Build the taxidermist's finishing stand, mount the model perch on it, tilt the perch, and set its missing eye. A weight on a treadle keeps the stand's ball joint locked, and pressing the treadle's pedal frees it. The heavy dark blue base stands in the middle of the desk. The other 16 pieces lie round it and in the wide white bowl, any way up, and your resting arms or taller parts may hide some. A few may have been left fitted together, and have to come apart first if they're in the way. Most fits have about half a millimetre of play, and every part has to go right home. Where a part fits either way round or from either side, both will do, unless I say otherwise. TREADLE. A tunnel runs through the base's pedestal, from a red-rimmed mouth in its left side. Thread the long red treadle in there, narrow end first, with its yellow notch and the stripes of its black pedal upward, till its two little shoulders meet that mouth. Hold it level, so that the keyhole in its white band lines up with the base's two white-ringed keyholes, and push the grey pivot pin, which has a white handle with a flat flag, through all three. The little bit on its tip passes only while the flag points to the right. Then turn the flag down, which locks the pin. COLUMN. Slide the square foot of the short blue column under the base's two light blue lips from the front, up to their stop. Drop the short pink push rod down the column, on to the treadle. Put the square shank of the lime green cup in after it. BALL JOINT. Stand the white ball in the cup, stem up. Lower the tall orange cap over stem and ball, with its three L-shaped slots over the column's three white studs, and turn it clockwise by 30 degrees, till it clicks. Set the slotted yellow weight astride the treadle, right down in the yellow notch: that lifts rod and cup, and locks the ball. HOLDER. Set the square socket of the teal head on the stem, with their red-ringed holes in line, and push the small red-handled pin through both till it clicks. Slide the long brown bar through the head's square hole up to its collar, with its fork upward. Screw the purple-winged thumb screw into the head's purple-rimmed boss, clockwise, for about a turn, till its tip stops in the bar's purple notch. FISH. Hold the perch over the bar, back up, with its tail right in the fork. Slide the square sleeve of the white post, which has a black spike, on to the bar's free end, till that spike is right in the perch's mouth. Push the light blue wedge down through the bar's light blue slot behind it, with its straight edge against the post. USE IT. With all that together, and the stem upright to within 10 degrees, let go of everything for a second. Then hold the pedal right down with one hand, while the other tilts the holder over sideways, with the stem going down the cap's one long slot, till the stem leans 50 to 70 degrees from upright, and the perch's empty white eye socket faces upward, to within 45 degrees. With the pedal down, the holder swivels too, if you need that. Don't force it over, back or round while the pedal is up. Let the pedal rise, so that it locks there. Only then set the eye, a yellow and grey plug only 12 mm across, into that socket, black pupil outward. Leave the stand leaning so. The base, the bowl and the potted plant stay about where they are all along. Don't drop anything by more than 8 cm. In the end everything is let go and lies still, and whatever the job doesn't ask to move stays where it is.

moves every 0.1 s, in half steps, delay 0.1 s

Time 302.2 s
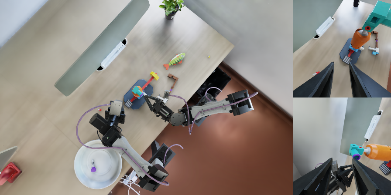C585 R495721272421499562513598518044 L457745261512570570599500483034

R482476492528472471500 L431564493493466501500
R482476489531470471500 L427568489496462501500
R479478487534466469500 L424570483496458501500
R481490488528472471500 L438560487496464501500
R482482487529468473500 L433560484497462503500
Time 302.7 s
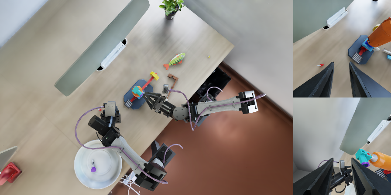C585 R493713274415500552521592535040 L447754258498573569600500503034

R481482485532464470500 L427560481498458504500
R482478489536462469500 L422570469500450503500
R483472488539460469500 L419574463500446503500
R484478482541456470500 L419570463504446504500
R485484481541454467500 L418562465505446506500
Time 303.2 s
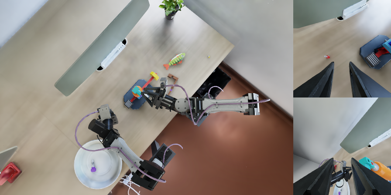C585 R491705276408503538525579555040 L437764252480574565596501528034

R487490480541454467500 L417568479507450507500
R489490477541454467500 L418572494507456507500
R489492477541452470500 L439556502507470507500
R489498480539452469500 L459536500504480507500
R488506481539452469500 L475514499504488507500
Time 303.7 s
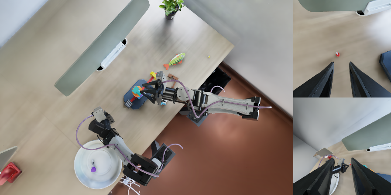C585 R491697278402509519521559578040 L426775249465573559586501550034

R489512480536452469500 L482508498503492506500
R492514480536452469500 L489514497501494504500
R495514480536452472500 L490516495500494503500
R498516483535450473500 L493516496
R501520483533450474500 L496516496
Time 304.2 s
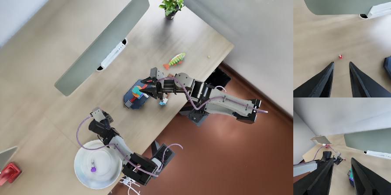C585 R490693280402521500508535593040 L424775250460570559584503554034

R502524487533450474500 L499510499
R503526486533448477500 L500504497
R506528486532448478500
R509530486530448480500
R512534486529446481500
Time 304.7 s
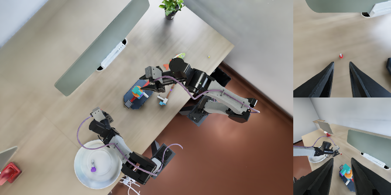C585 R490692282407533483486511598040 L423777249459570558584503555034

R513536488529446481500
R515542489527446483500
R516546488526446484500
R519554488523448487500
R520556487519452488500
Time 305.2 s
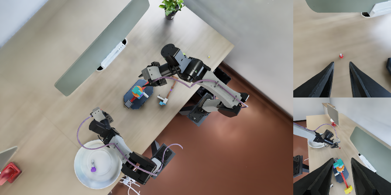C585 R490695285417545469460490591040 L423777249459570558584503555034

R519552485512460489500
R516544482507466490500
R515536484503470492500
R512532486500474494500
R510532488497476494500
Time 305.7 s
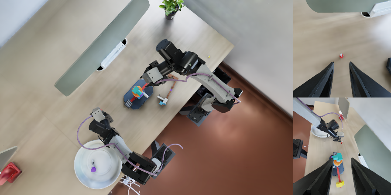C585 R493701286426554460442477578040 L423777249459570558584503555034

R509532489497478494500
R507528488495480494500
R506520486492484494500
R505514485488490493500
R502510485486492494500
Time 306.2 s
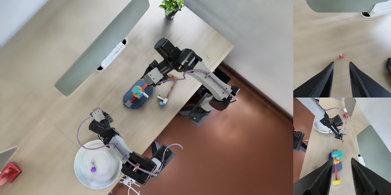C585 R494704286429556457435473571040 L423777249459570558584503555034

R502510485483494494500
R500512486483496494500
R500510489485498492500
R500506492490498495500
R500502494494500497500
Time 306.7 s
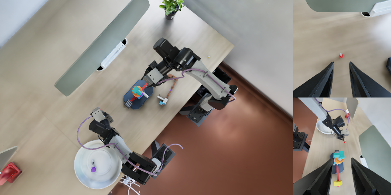C585 R494706285432556452433478571040 L424777249460571558584503555034

hold
hold
hold
L491512511501498499500
L485522516503494497500
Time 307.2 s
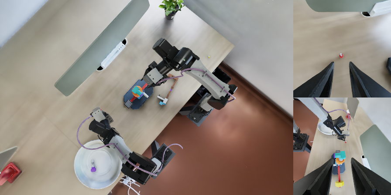C585 R494706284432556452433480571040 L424777249460571558584503555034

L479528522503494497500
L478516523506494500500
L472502526505496506500
L468490530507496510500
L466490531507498510500
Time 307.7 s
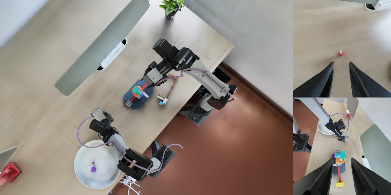C585 R494706284432556452433480571040 L423784249462573557582499557034

L469494532505498509500
L474496530504498507500
L475496532503500509500
L476496530503500509500
L479494528503500509500
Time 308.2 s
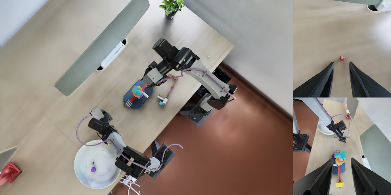C585 R494706284432555452433480571040 L421786252461573557582499558034

L481490523503500509500
L482488522503500509500
L482486522504500507500
L484486521504500507500
L484488521504500507500
L487490515503500506500
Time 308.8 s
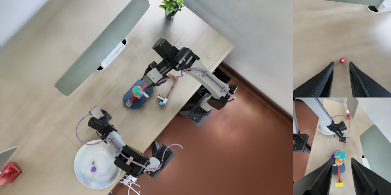C585 R494706285432555452433480571040 L419785253460572557582500557034

L491494511
L496496504
hold
hold
hold
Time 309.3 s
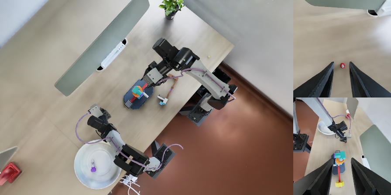C585 R494706285432555452433480571040 L418784255459571558582501558034

L501502499500500500467
L501502499500500500467
L501502499500500500487
hold
hold
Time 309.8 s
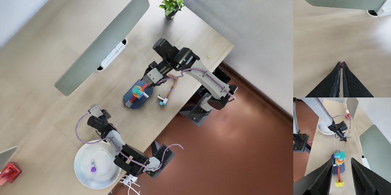C585 R494706285432555452433479571040 L418784255459570558582501558004

hold
hold
hold
hold
hold
hold
L501502499
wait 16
L500480500
L499456501
L505416509507498499497
L514376515514498498497
L524342532530494497497
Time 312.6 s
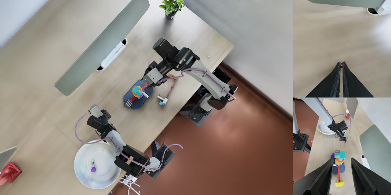C585 R494706285432556452433479571040 L420783254461573556581499558004

L516362534528496501497
L528368539536496494497
L544380538539496486497
L559370540546496479497
L569358542552496479497
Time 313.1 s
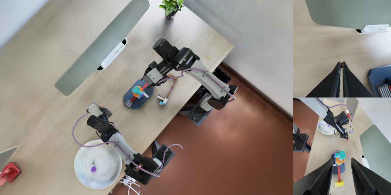C585 R494706285432556452433479571040 L426761260461564567578483561004

L575360537553498478497
L581376528550500472497
L584384525551502469497
L586386521549504468497
L589382519549506468497
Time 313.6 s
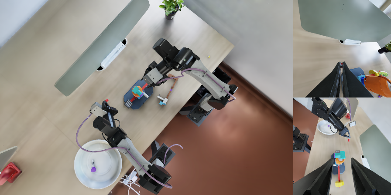C585 R494706285432556452433479571040 L439743265468550580572457555004

L592378513549508468497
L594378510549510468497
L597382505548512466497
L600386502545514466497
L606390499542516463497
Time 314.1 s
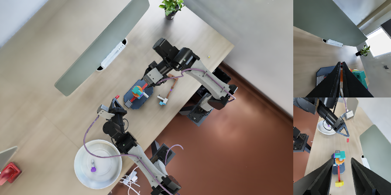C585 R494706285432556452433479571040 L458725267481533593558428537004

L612392500541518465497
L593414509533516474497
L569438515525510482497
L545458518516506491497
L531466515513502496497
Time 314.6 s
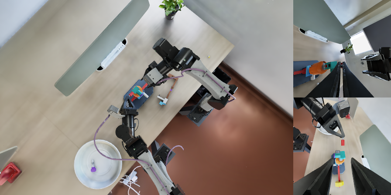C585 R494706285432556452433479571040 L474714269494521597547414522004

L521466511511498500497
L514466509511498503497
L512466507513498505497
L512464507513498505497
L512464507513498505497
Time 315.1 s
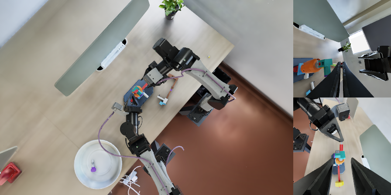C585 R494706285432556452433479571040 L479714272496521598544412520004

L511464506513498505497
L504466504511498506497
L501466501512498507497
L499468499512498507497
L500468500512498507497
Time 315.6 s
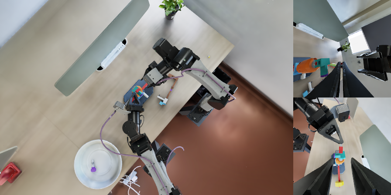C585 R494706285432556452433479571040 L481713273497520598543412520004

L500470500511498506497
L501472499510498507497
L500474497508500506497
L500480497507500504497
L502482496506500503497
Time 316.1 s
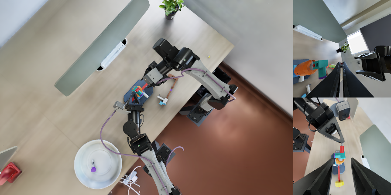C585 R494706285432556452433479571040 L480711274496517598544412518004

L502486496
L500494497
hold
hold
L499504501
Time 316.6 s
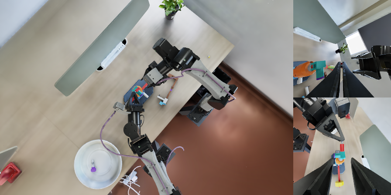C585 R494706285432556452433479571040 L481709273495515599546412515004

L499504501
L499504501
hold
L500504500
hold
L500504500
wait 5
R490508493501498501500
R479516484503498503500
R470524479505498506500
R465528475505500506500
R469520485505502506500
R472514493504504504500
R475512496
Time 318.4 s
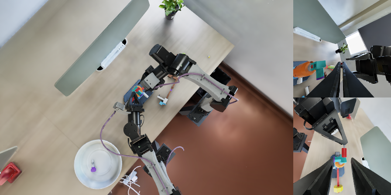C585 R490709281431555453432475569040 L481709273495515599545412515004

R478514494
R485514492
R486512494
R486514494
R483516491
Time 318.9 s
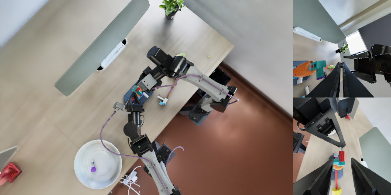C585 R487710280430555453433474570040 L481709273495515599545412515004

R485516490
R488514493
R492510497
R496510498
R496510498
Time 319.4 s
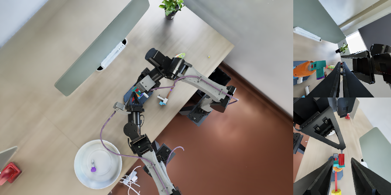C585 R485711279430554454433474570040 L481709273495515599545412515004

R497510497
R497508497
R497508497
hold
hold
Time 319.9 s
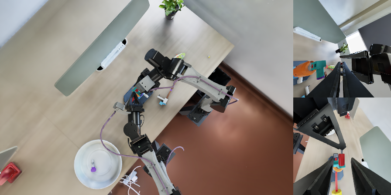C585 R485713278430555454433475570040 L481709273495515599545412516004

hold
hold
R501498499499498501460
R500500500499498501460
R500500500499498501482
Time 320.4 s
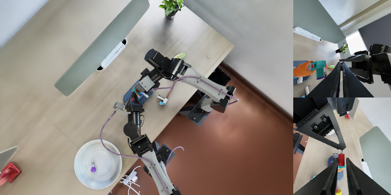C585 R485713278430555454434475570013 L481709273495515599545412516004

R500500500500500500488
R500500500500500500488
R500500500500500500488
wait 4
L500500500499500501527
L500500500499500501527
L500500500499500501518
hold
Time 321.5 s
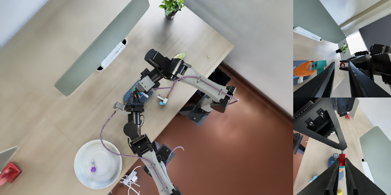C585 R485713278430555454434475570013 L481710273495516599545412516030

L499496501
L499494501
L499494501
L499494501
L499492501
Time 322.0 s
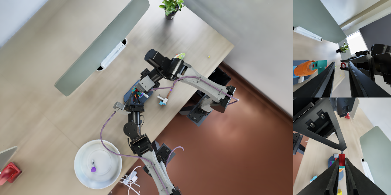C585 R485713278430555454434475570013 L481710273495516599545412517030

L500492500
L500492500
L500492500
L500492500
L500492500
L500494500
L500496500
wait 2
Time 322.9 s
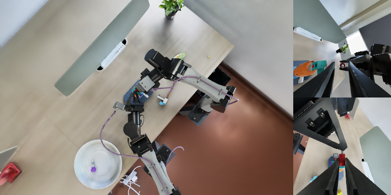C585 R485713278430555454434475570013 L481710273495516599546413517030

R506514521509502495490 L498494474
R513528540519506488490 L497490450
R525546562529508478490 L508490430498498507500
R533556576536510472490 L518496417495496515500
R526548563528508474490 L523518443491500511500
R533556562526506470490 L521546478482496516500
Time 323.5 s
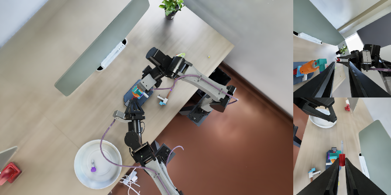C585 R488717284433564463433470568013 L481703264491512599551415515030

R540558564529504467490 L517566509478490523500
R535548555524504472490 L511568512480490519500
R542550557525502468490 L511568512479486525511
R548554560527498464490 L504566510481480532511
R548566560527496461490 L507572513480476540516
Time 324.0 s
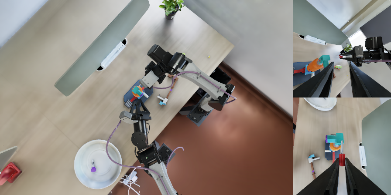C585 R494724293443578476430469564013 L486708264486518597562425523037

R545578557524496461490 L507574513480474543511
R523578530515496469490 L498570510481472547515
R501578507509498478490 L495566510484470550509
R482566489503498483490 L496570507484470550505
R468550481502500490490 L497572506484470550500
